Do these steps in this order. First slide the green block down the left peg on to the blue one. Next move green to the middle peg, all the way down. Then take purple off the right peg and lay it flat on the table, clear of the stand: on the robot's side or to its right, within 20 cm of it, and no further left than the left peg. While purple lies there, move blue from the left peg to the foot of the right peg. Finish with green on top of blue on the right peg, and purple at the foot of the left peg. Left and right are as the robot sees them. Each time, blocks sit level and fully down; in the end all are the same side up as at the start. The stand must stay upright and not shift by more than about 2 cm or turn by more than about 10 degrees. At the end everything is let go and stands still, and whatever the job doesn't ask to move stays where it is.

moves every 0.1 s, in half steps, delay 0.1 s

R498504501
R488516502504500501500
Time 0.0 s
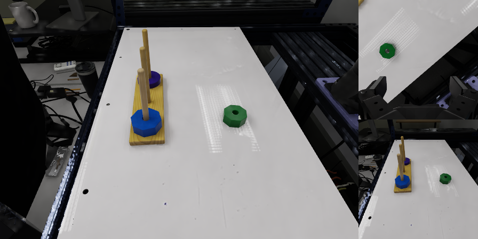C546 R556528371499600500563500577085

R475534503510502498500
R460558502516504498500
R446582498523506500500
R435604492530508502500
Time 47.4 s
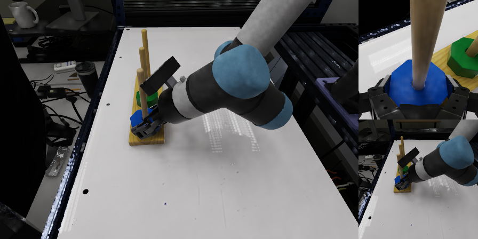C546 R478595339437570532546501589068

R502500499500500500460
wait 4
R502488499
R504476499
R504446499502492499490
R506418498500484500490
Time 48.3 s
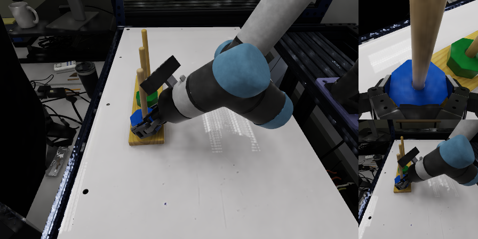C546 R478594339437570532546500589068

R506390498500472500490
R506370498500460500490
R506356498500452500490
R506348498500446500490
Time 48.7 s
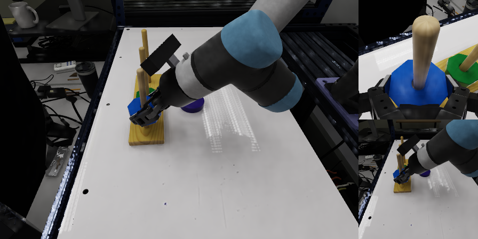C546 R479583338434571525536500593068

R506346498500444500490
R506346498500442500490
R506358498500442500490
R505370496501442502490
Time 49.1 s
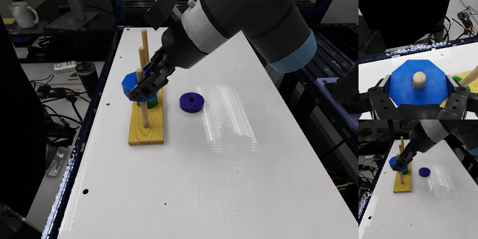C546 R479565338430571510514500599068

R506404498501456502490
R504434499501470502490
R502460499501482502490
R500476500501492502490
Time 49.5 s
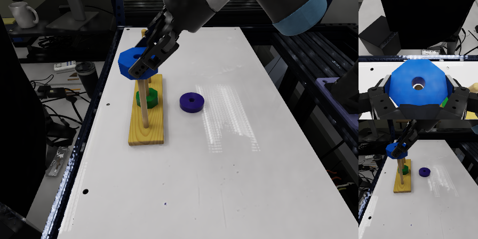C546 R480553338430571496494500600068

R498486501
R498490501
R498492501
R498494501
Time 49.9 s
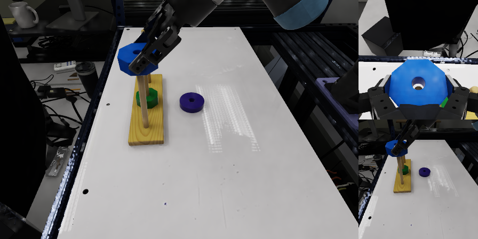C546 R480551338429571494492500600068

hold
hold
hold
hold
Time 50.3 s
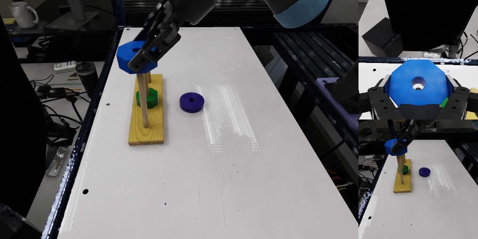C546 R480550338429570494492500600068

hold
R493504528
R481506594501500497490
R471506683
R470506760
R478504725
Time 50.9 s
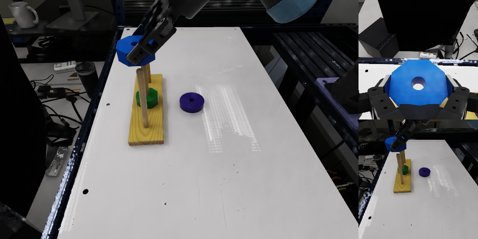C546 R477551348429571495492500600068

R490502736
R501500695
R505500641
R507500589
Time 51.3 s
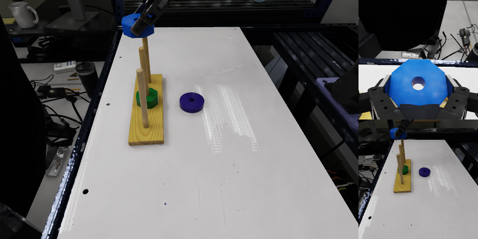C546 R475551376430571495492499600068

R505502547
R504502522
R503502509
R503502503
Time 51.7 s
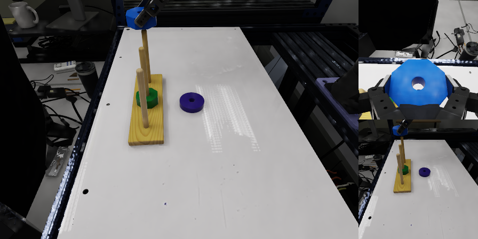C546 R475550384430571495492500600068

hold
hold
hold
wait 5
R499508498499502503490
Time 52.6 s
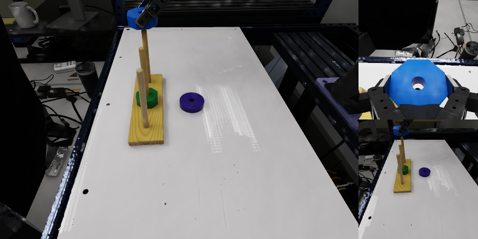C546 R476551384430571495492500600068

R499518498
R499526498
R499532498
R498540501
R498544501
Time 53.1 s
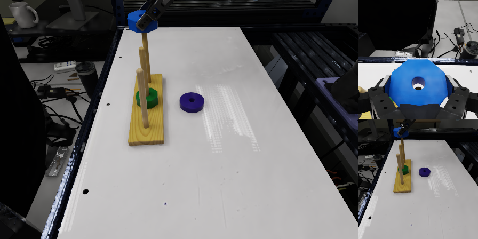C546 R476553384429570495493500600068

R498548501
R498550501
R498552501
R498554501
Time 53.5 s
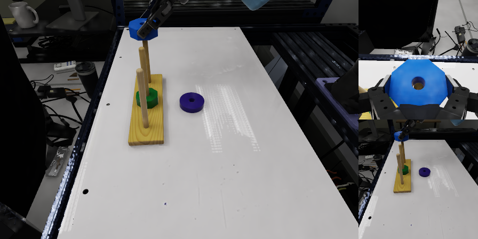C546 R476558384429570495493500600068

R498554501
R498554501
R500546500
R499546498
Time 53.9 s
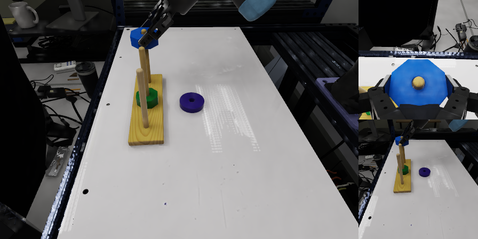C546 R476564384429570495493500600068

R499546498
R497548499
R498550501
R498552501
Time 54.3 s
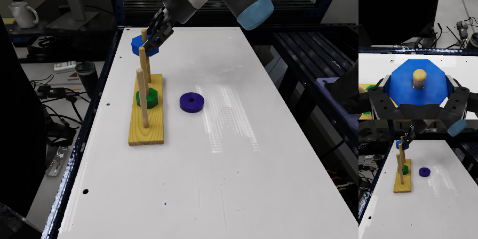C546 R476569384429570495493500600068

R498552501
R498554501
R498554501
R498546501
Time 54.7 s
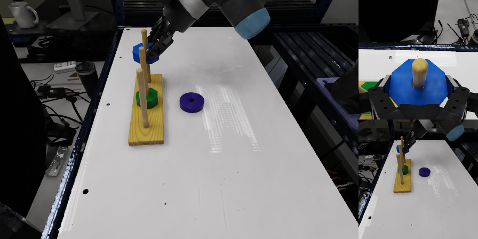C546 R475574384429570495493500600068

R500546500
R499546498
R499548498
R497550499
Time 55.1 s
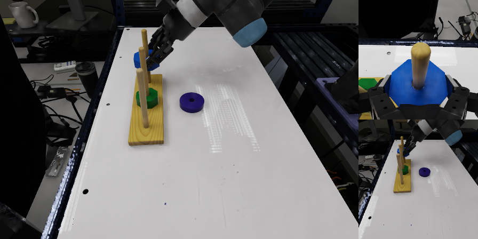C546 R475580384429570495493500600068

R498552501
R498554501
R498554501
R500554500
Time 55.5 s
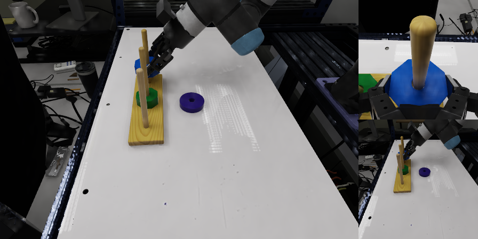C546 R475586384429570495493500600068

R500546500
R500538500
R500532500
R500526500
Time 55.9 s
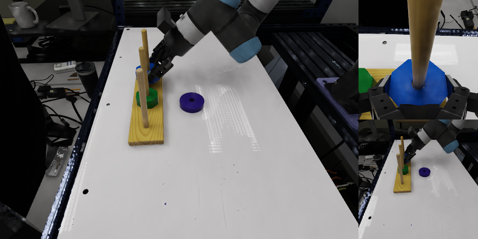C546 R475591384429570495493500600068

R500524500
R500520500
R500518500
R500514500499500498514
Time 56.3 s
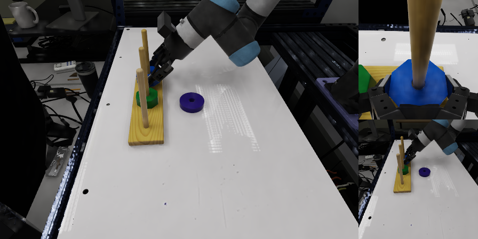C546 R475593384429570495493500600068

R500510500499500498514
R500506500499500498514
R498506501500500500514
R498504501500500500514
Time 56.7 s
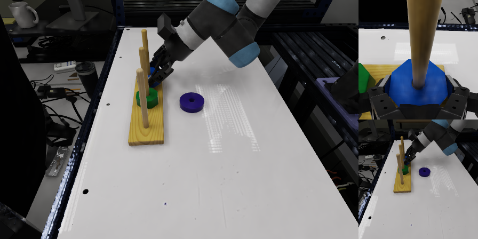C546 R475594384429570495493500600075

R498504501
hold
hold
hold
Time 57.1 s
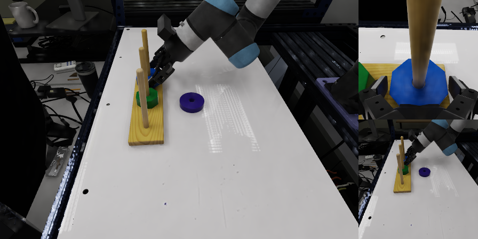C546 R475595384429571495493500600082

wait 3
R532466501
R565434504
R565434504
R556446503
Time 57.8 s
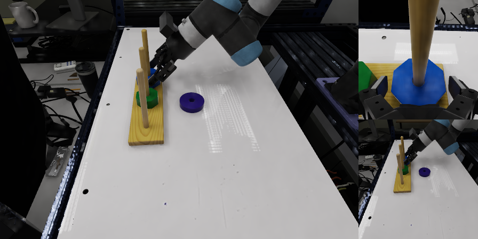C546 R478592384429570495493500600082

R539466503500500500488
R524480502500500500488
R515490501499500498488
R509494501
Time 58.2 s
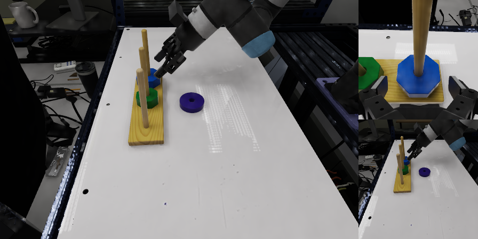C546 R483587384429570495493500600078

R506498500
R504498501
R504500501
hold
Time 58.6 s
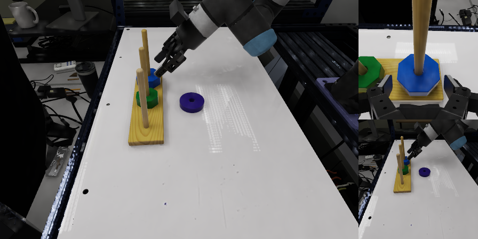C546 R483586384429571495493500600070

hold
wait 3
R498500471
R500500406
R507500344
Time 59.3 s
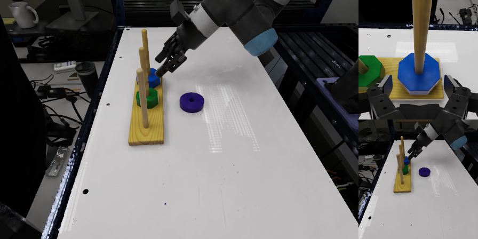C546 R484586383430571494493500600070

R511500328
R510500360
R510502405
R506502447
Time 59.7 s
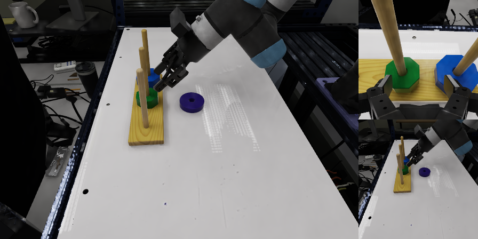C546 R484586366430571495493500600070

R503502473
R502502487
R502504493
R501504496
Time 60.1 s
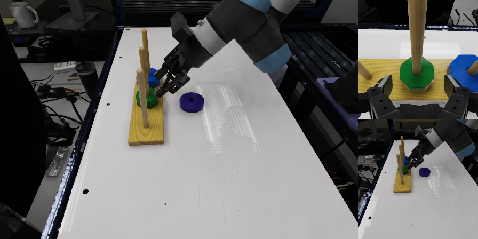C546 R485586361430571495493500600070

hold
hold
hold
hold
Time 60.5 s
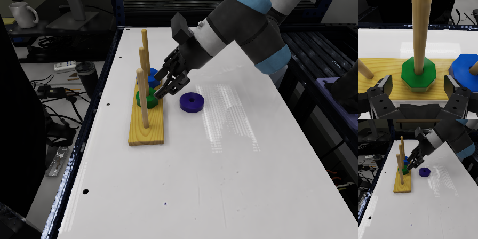C546 R485586361430571495493500600070

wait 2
R490506502
R483516500
R475522501
R468528499
R465530498
R463532497
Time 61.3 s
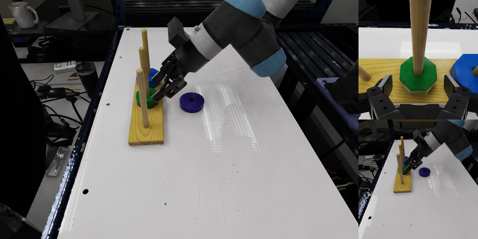C546 R483589361430571495493500600070

R463532497
R467526497
R471522498
R476516498
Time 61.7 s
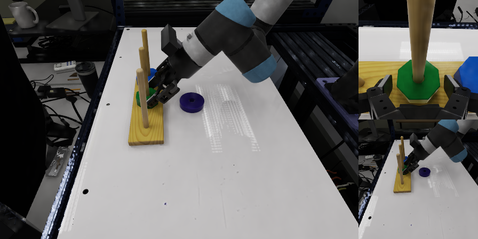C546 R479593361430571494493500600070

R482510498
R487506498
R491502499
R494500500
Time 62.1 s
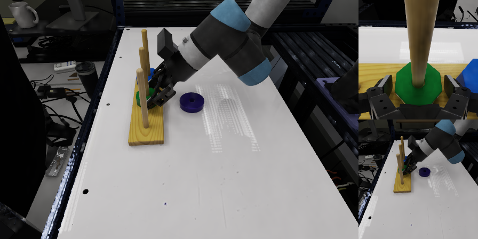C546 R477595360430571494493500600070

R496500499501498502460
R496498499501498502460
R496498499501500502460
hold
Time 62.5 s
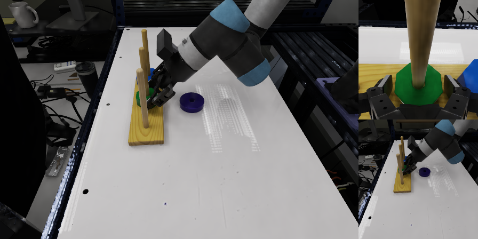C546 R477595360430571494492500600070

R498498501500500500460
R500500500500500500460
R500500500500500500460
R502500499500500500460
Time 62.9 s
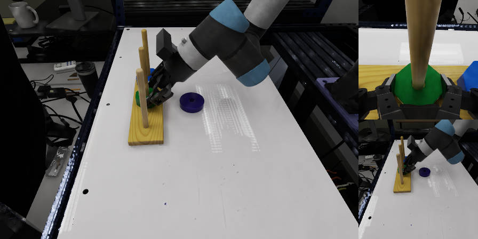C546 R476595360429570494492500600055

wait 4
R502488499
R502476499
R502446499
R502420499
R504392501
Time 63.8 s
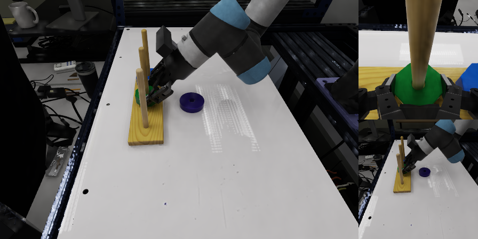C546 R476592360429570494492500600055

R504370501
R504356501
R504348501
R503346501
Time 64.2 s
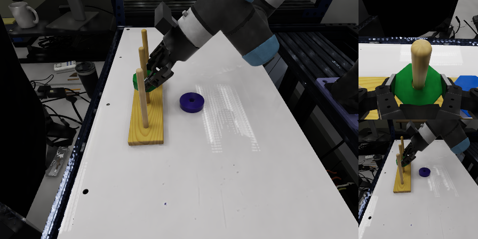C546 R477578360429571494492500600055

R503346501
R503356501
R501368502
R501402502
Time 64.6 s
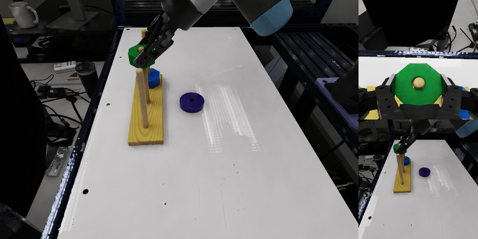C546 R477561360429571494492500600055

R501434502
R501460502
R499478503
R499486503
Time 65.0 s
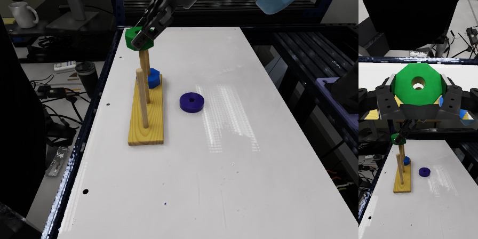C546 R477552360429571494492500600055

R499492503
R498496501
hold
hold
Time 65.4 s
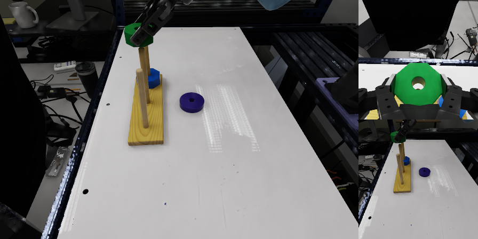C546 R477550360429571494492500600055

hold
hold
hold
hold
R500504500
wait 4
R496502548
R491504639
R491504686
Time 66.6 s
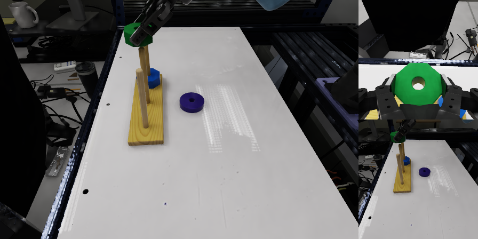C546 R477550362429570495492500600055

R495504666
R497500620
R499498568
R500498534
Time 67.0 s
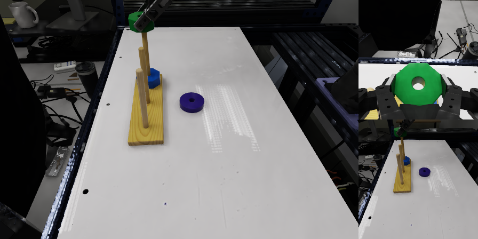C546 R476551381429571495492500600055

R500498517
R499498509
R498498505
hold
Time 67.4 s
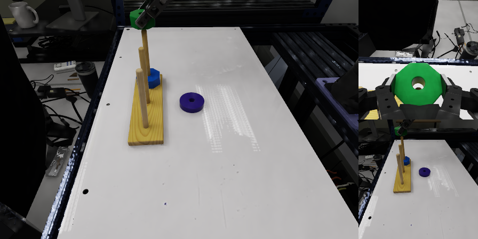C546 R476551384429571494492500600055

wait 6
R501508497
R501516497
R501524497
R503530497
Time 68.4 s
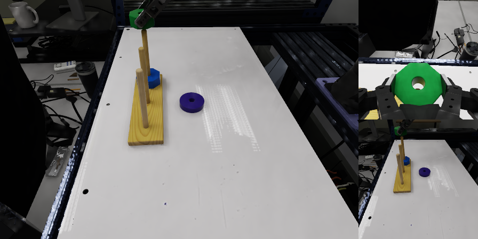C546 R476551384429570494492500600055

R503538497
R502544499
R502548499
R502552499
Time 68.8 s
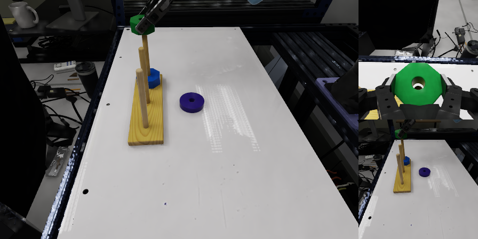C546 R476555384429570494492500600055

R502552499
R502554499
R502554499
R502554499
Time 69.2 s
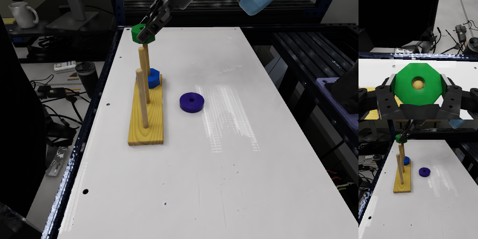C546 R475561384429570494492500600055

R502544499
R504544499
R504544499
R503548497
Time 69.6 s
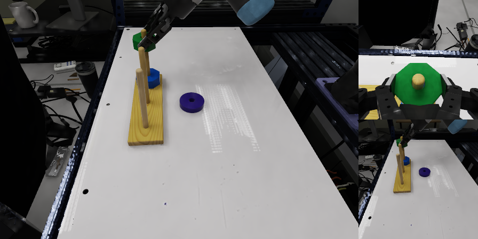C546 R475566384429570494492500600055

R501550497
R501552497
R502552499
R502554499
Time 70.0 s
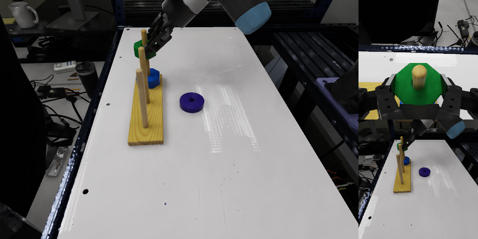C546 R475572384429570494492500600055

R502554499
R502544499
R502544499
R504544499
